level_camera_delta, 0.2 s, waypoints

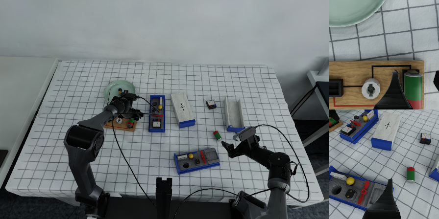R 283 760 358, -40 62 68, 86 0 51, 70. L -163 880 543, 5 95 30, 99 0 -16, 52. Camera 928, 1 83 56, 100 -1 0

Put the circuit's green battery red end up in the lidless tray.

R500500500500500500499 L498511496497500501499
